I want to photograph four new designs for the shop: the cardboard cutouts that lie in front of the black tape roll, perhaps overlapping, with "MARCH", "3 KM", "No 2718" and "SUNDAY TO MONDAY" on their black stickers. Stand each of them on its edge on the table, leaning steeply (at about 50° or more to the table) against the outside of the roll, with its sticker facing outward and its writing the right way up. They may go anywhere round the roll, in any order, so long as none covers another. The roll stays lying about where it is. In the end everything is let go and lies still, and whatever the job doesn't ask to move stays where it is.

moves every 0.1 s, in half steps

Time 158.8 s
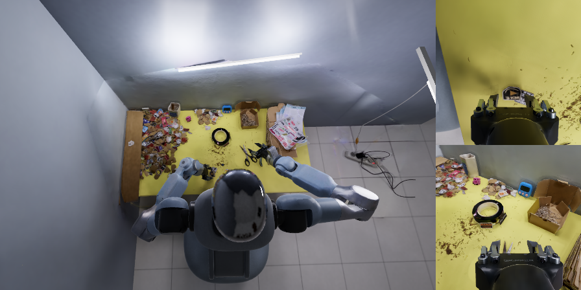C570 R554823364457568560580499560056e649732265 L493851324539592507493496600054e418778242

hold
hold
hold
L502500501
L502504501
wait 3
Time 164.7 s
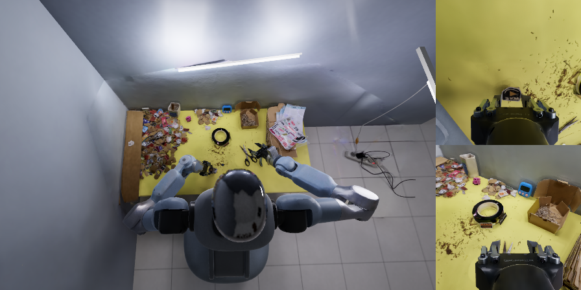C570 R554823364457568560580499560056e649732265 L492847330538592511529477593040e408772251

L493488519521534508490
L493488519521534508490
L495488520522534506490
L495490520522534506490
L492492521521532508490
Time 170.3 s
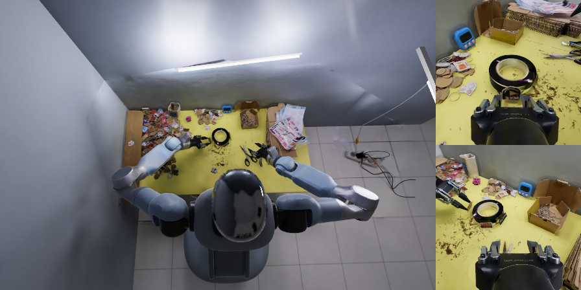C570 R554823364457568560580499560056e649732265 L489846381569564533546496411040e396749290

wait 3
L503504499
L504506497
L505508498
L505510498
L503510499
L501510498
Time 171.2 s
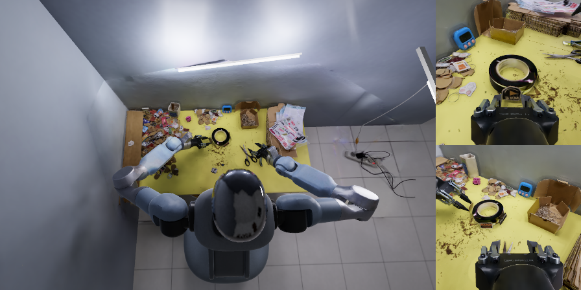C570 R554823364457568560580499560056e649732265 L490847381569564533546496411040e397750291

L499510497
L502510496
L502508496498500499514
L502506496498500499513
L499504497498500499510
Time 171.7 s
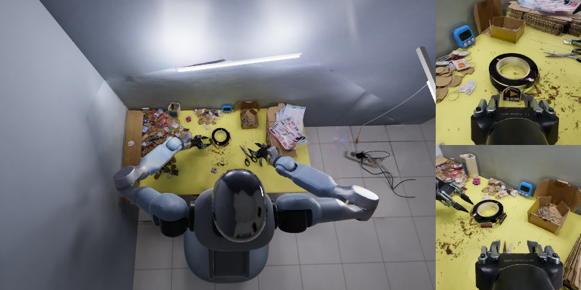C570 R554823364457568560580499560056e649732265 L489848381569564533546496411050e397750291

L502502496
hold
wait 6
L490484489501502503500
L480470477502504505500
L481466465505512518500
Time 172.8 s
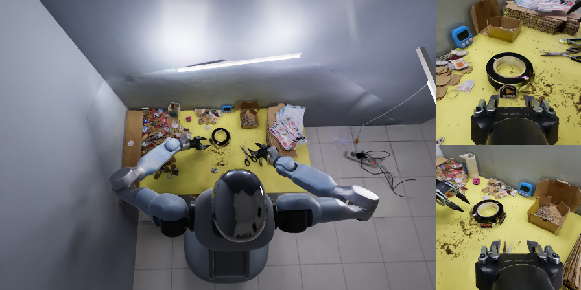C570 R554823364457568560580499560056e649732265 L487845377568567531544497410051e395747289

L490468456505518527500
L507468448505524527495
L508474446507524528495
L511482443505524527500
L514486442503526526500
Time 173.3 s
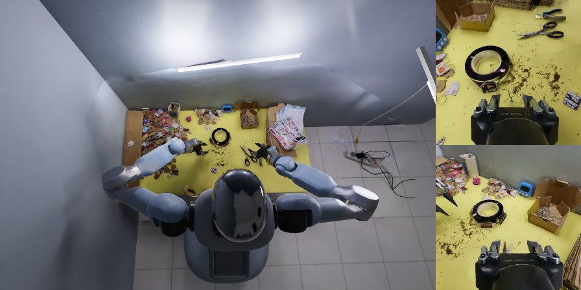C570 R554823364457568560580499560056e649732265 L487841363554582521524510403047e390739289

L515490445500528524500
L514492447500526524500
L517496450500526524500
L521496446497528525500
L519498449497528525500
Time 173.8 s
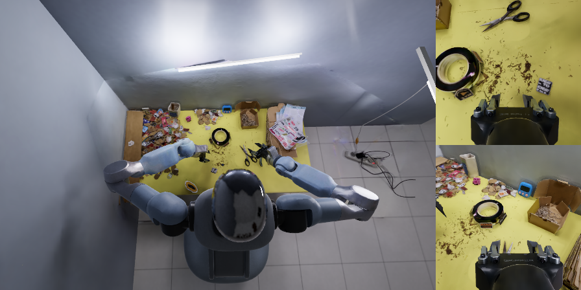C570 R554823364457568560580499560056e649732265 L490841349537593508498510401047e393736297

L519500451497526525500
L516506452497524525500
L516506457497524525500
L510504474499516517500
L491504491503516521500e574380615
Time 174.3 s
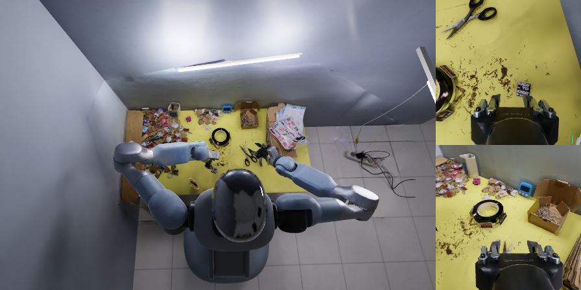C570 R554823364457568560580499560056e649732265 L495843338520598499479504402047e404725316

L492508485503514521500
L495508487504516520500
L493504492502510514500
L495506496502508510500e554464535
L498508499502506510500
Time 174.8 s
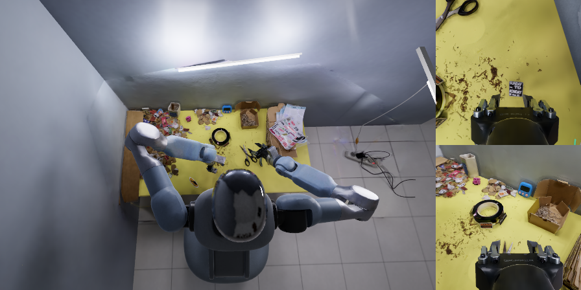C570 R554823364457568560580499560056e649732265 L495845334508600499470501405047e422709332

L499510497500506509500
L501510498501506507500
L499510497502506510500e555478524
L499508497503506508500e560474524
L497504505503504504500
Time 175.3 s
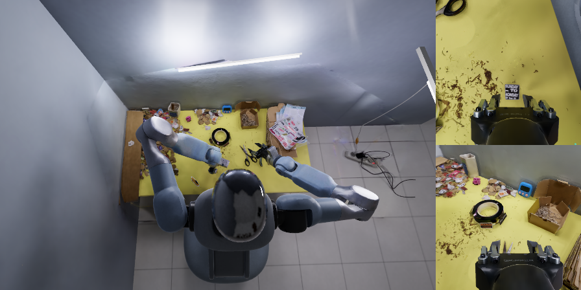C570 R554823364457568560580499560056e649732265 L496847331502600498465499406047e433706337

L495502506
L499500506
L500498504
L500498504
L500498504
hold
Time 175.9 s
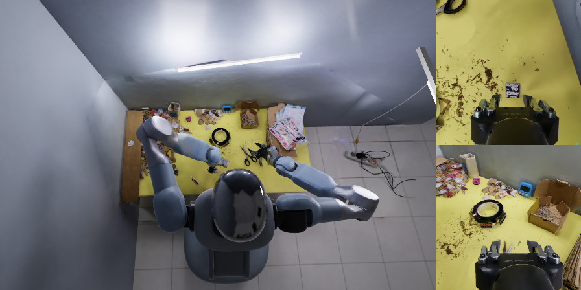C570 R554823364457568560580499560056e649732265 L495847332501600499465499406047e434705338

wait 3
L501506498
L500510496
L501512489499502502500e532488511
L501512489e542480513
L496510498
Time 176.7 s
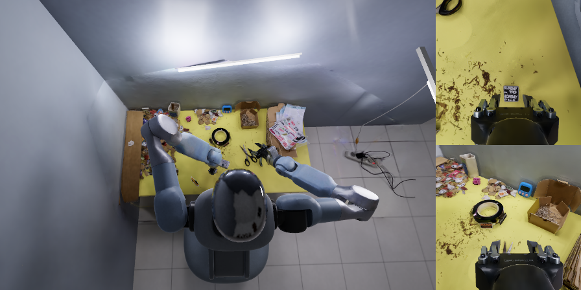C570 R554823364457568560580499560056e649732265 L496849331501600499464499407047e439704339

L495510502
L498510499e523490507
L502510496e530486507
L496506503
L496504503
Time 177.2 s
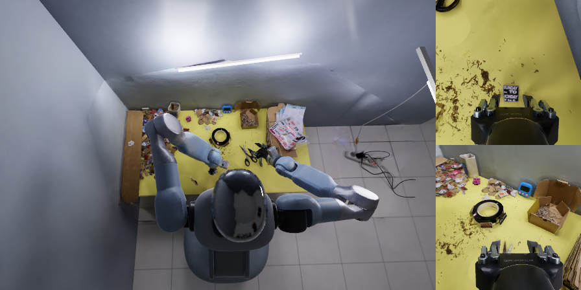C570 R554823364457568560580499560056e649732265 L495851331500600499464499407047e443703340

hold
Le508494502
Le508494502
hold
hold
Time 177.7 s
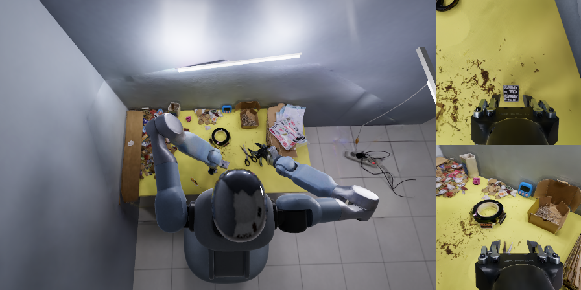C570 R554823364457568560580499560056e649732265 L495852331500600499464499407047e444702341

hold
L501502498
L501504498
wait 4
L500504500
L500506500
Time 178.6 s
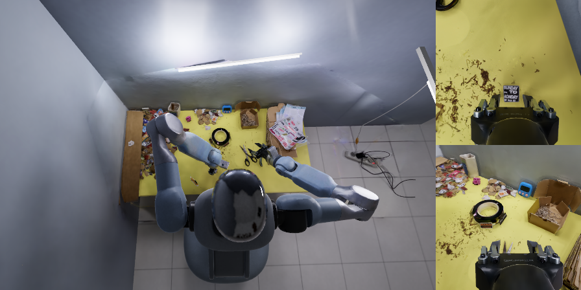C570 R554823364457568560580499560056e649732265 L495852331500600499464499407047e445703341

hold
hold
hold
hold
L501500498501502498478
L501500498501502498478
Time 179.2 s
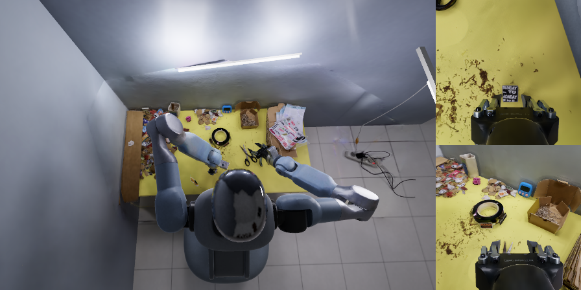C570 R554823364457568560580499560056e649732265 L495852330500600499464499407037e445703341

L501502503501500498484
L500502504500500500493
L500502504500500500493
L499502506502500501493
L499502506
L500502504
L500502504
L500502504
L500502504
L500502504
L500502504
L500502504
L500486509503496495490
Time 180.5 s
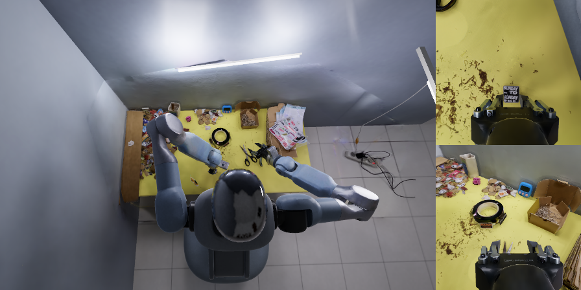C570 R554823364457568560580499560056e649732265 L495852330501600499464499407032e444702340

L500470513504492491490
L500466513505486485504
L506474511507482481500e454480485
L502482510508480479490e457484484
L499484511507482481490
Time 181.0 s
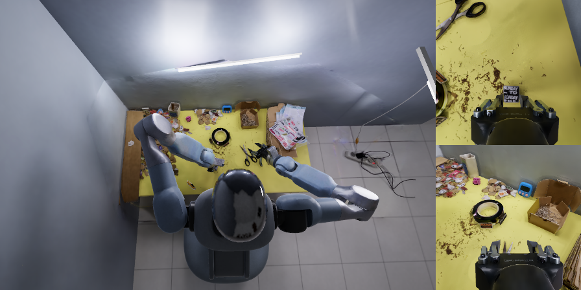C570 R554823364457568560580499560056e649732265 L496846334516599506478510403032e433699337

L497488512507480481504
L499488515507478481500
L501490512507478481490e457506480
L503490512508480479490e459508479
L499492513507480481504
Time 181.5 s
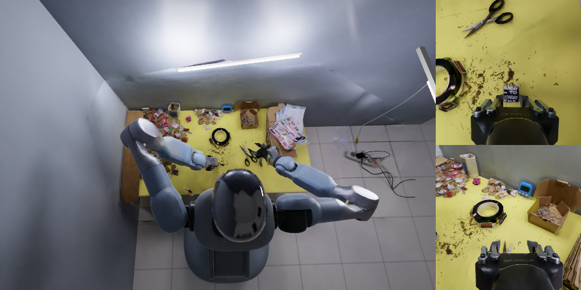C570 R554823364457568560580499560056e649732265 L497843339531593518499519402032e420701331

L498494514507478481500
L502496514507478481490
L502496514507478481490
L503496517507478481504
L503496517507478481500
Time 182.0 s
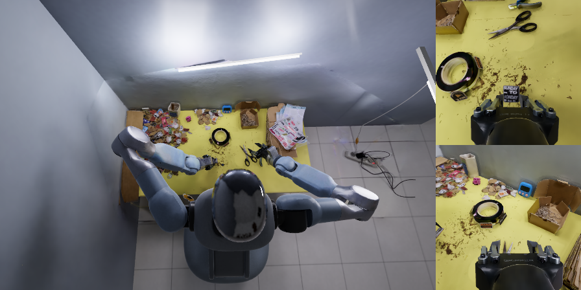C570 R554823364457568560580499560056e649732265 L497842344541585532522524406032e410707325

L503498517509478482490
L502500519508478484490
L500502518506478483504
L501500521507478481500e472542469
L500502520509478482490e475544468
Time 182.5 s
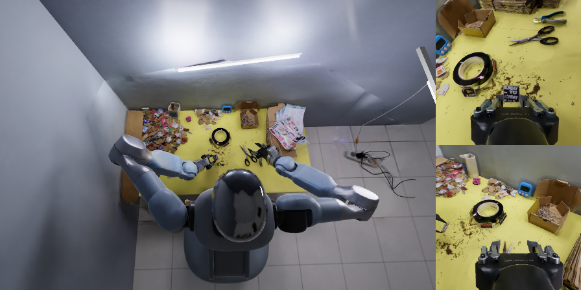C570 R554823364457568560580499560056e649732265 L498841350547575546544525414032e404716319

L500502518509478482490
L500502518506480483504
L500504520506480483500
L501504522509478482490
L500506518507478481490
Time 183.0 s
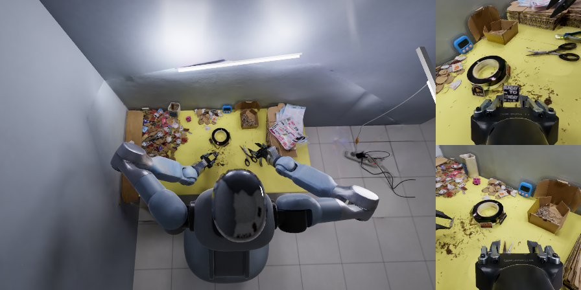C570 R554823364457568560580499560056e649732265 L498841355548564559562523425032e402725315

L501506516506480483504
L502504519508480484500
L503504517508482484490
L502506514506482483490e505546480
L503506517508480484504e506548478
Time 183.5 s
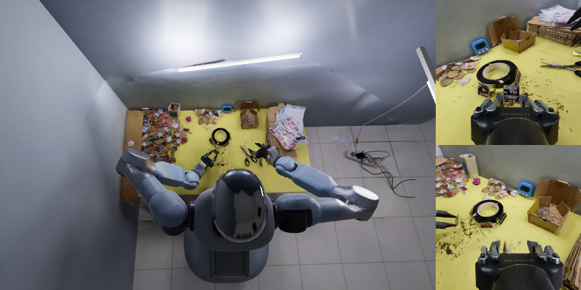C570 R554823364457568560580499560056e649732265 L498842360545552573579515440032e404737311

L503506517508480484500
L504508515508482484490
L500506518507482486490
L501508516507482486504
L504506515508482484500e514552471
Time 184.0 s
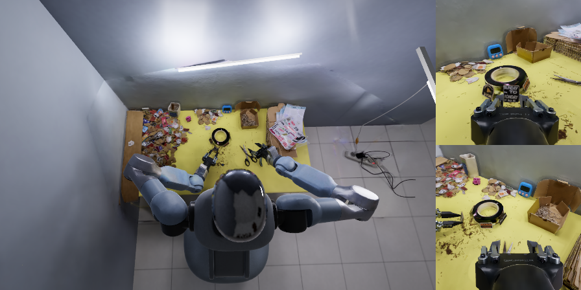C570 R554823364457568560580499560056e649732265 L499843365539540583589507455032e408747308

L502508514507482486490e511554463
L499510513505482489490
L501506512504488491504
L504506511504490491500
L502506514506488492490e508538464
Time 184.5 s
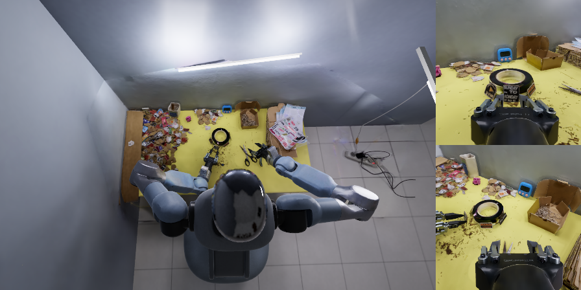C570 R554823364457568560580499560056e649732265 L499844368531532589594500467032e411756303

L506506511506490492490e507542457
L497508505502492496504
L498504504
L501498503500500500490
hold
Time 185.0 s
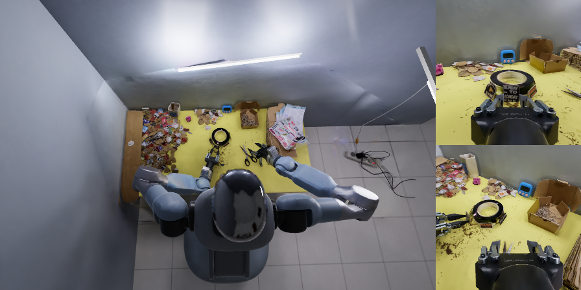C570 R554823364457568560580499560056e649732265 L500845369528530591596498471032e412761298

L500500500500500500504
L503504504
L506508507500500500490
L506506507
L506506507500500500504e497516474
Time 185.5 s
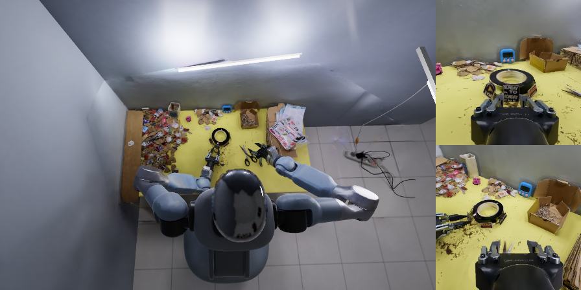C570 R554823364457568560580499560056e649732265 L501846370529530591596498471032e413762298

L506508510e497520470
L499510506500500500490
L497508505
L502506505500500500504
L503506504e499514478
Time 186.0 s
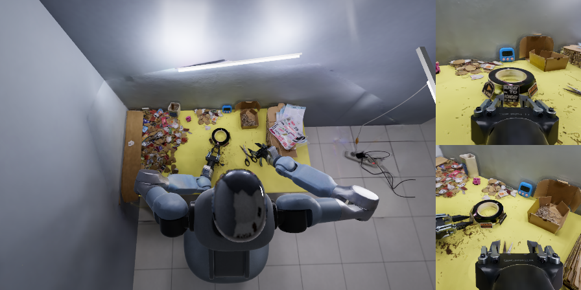C570 R554823364457568560580499560056e649732265 L501848371529530591596498471032e413765295

L504506502500500500490e498516472
L495508497
L496506500500500500504
L497504501500500500514
L497504501500500500513e498506490
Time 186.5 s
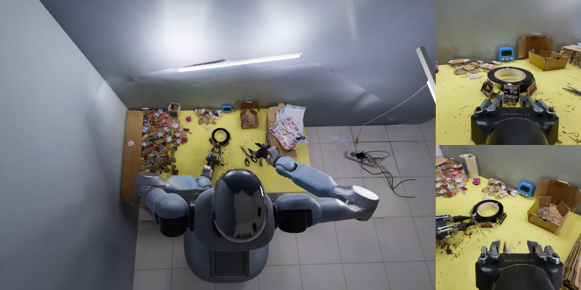C570 R554823364457568560580499560056e649732265 L502849372529530591595498470038e413767291

L498504499500500500509e498504490
hold
hold
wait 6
L494492484
L489484468
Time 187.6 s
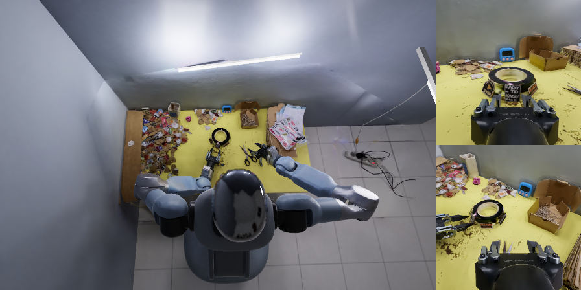C570 R554823364457568560580499560056e649732265 L501848371529530591595498470043e413767290

L486466449
L489450439e457484455
L495434449e455480455
L495428464
L502448486
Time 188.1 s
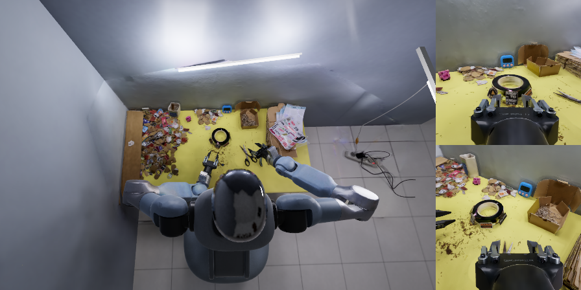C570 R554823364457568560580499560056e649732265 L497835359529530591595498470043e403762282

L504480495
L502496501
hold
hold
hold
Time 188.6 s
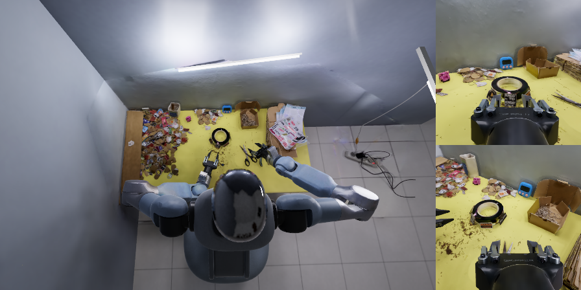C570 R554823364457568560580499560056e649732265 L498834359529530591595498470043e402761281

hold
hold
hold
hold
hold
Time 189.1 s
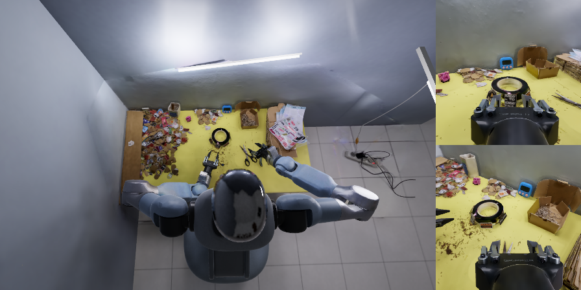C570 R554823364457568560580499560056e649732265 L498834359529530591595498470043e402761281

hold
hold
hold
hold
hold
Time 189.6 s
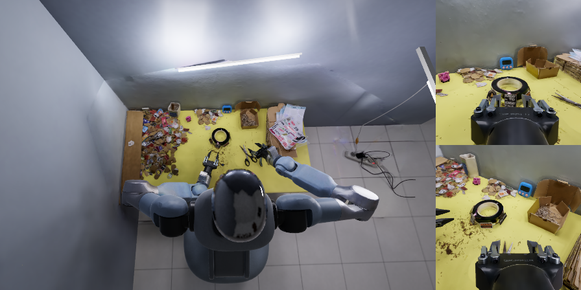C570 R554823364457568560580499560056e649732265 L498834359529530591595498470043e402761281

done
